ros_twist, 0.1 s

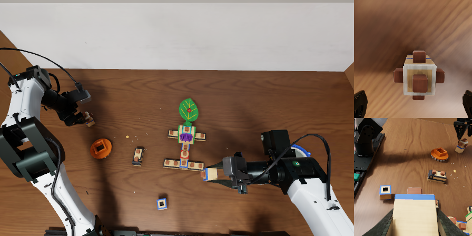R 183 -77 209, 1 93 -36, 99 4 12, 31. L 440 431 86, 16 -19 -97, -79 -61 -1, 85. Camera 54 4 754, 49 3 -87, 3 -100 -2

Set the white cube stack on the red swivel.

right_twist: {linear: {x: 0.000, y: 0.000, z: 0.000}, angular: {x: 0.00, y: 0.00, z: 0.00}}
right_gripper: {position: 0.000}
left_twist: {linear: {x: 0.011, y: -0.025, z: -0.063}, angular: {x: 0.00, y: 0.00, z: 0.00}}
left_gripper: {position: 0.083}
